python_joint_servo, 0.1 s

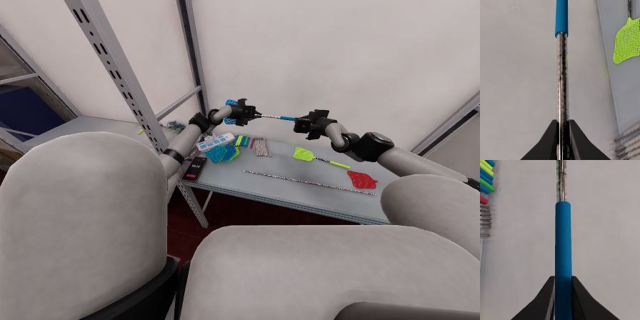R joints 7 75 10 -145 -6 12 -16, 551 -167 254, 84 47 -25, 34 -10 94, 11. L joints -28 26 -19 -95 -13 -32 -52, 600 -16 251, 27 -92 -28, -49 12 -86, 8. Torso joints 508. Base. Camera 64 62 530, 70 1 -72, 0 -100 -1
right.servo_j([0.120, 1.318, 0.172, -2.538, -0.110, 0.208, -0.285])
right.gripper.move(0.011)
left.servo_j([-0.491, 0.459, -0.329, -1.651, -0.219, -0.557, -0.906])
left.gripper.move(0.008)
torso.move(0.508)
base.move(0.000, 0.000, 0.000)

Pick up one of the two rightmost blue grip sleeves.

right.servo_j([0.065, 1.341, 0.178, -2.541, 0.017, 0.259, -0.375])
right.gripper.move(0.000)
left.servo_j([-0.492, 0.457, -0.331, -1.657, -0.221, -0.548, -0.904])
left.gripper.move(0.000)
base.move(0.000, 0.000, 0.001)
